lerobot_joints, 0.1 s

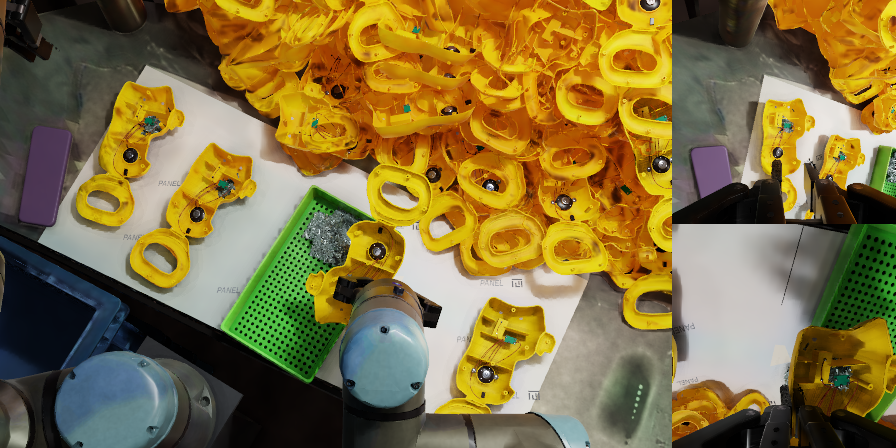R joints 120 -104 146 -157 -95 16, 284 52 120, 40 15 -90, -24 97 5, 4. L joints 133 -92 106 -99 -110 205, 301 572 241, 18 -31 -93, 29 -89 35, 21. Camera 73 5 998, 27 16 -95, 50 -86 0
{"right_j1.pos": 119.9, "right_j2.pos": -104.3, "right_j3.pos": 145.6, "right_j4.pos": -156.9, "right_j5.pos": -94.8, "right_j6.pos": 16.1, "right_grip.pos": 5, "left_j1.pos": 132.6, "left_j2.pos": -91.8, "left_j3.pos": 105.5, "left_j4.pos": -99.4, "left_j5.pos": -110.2, "left_j6.pos": 205.2, "left_grip.pos": 23}

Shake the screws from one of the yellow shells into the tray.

{"right_j1.pos": 128.8, "right_j2.pos": -100.4, "right_j3.pos": 137.9, "right_j4.pos": -145.1, "right_j5.pos": -106.9, "right_j6.pos": 25.9, "right_grip.pos": 0, "left_j1.pos": 132.6, "left_j2.pos": -91.8, "left_j3.pos": 105.5, "left_j4.pos": -99.4, "left_j5.pos": -110.2, "left_j6.pos": 205.2, "left_grip.pos": 23}
